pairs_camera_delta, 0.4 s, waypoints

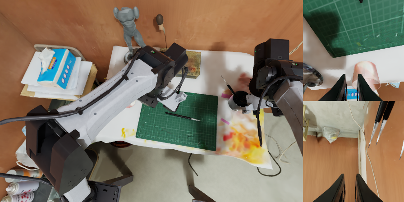R 407 1 460, 84 19 50, 0 -93 36, 16. L -7 -21 588, -12 18 98, -44 87 -22, 16. Camera 638, -8 -36 -93

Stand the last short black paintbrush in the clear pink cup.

R: position x=+0 y=+0 z=+0 rotation rx=+0.1 ry=+0.1 rz=+0.0 grip=+1 | L: position x=+130 y=+59 z=+2 rotation rx=-9.2 ry=+6.8 rz=-12.2 grip=+1
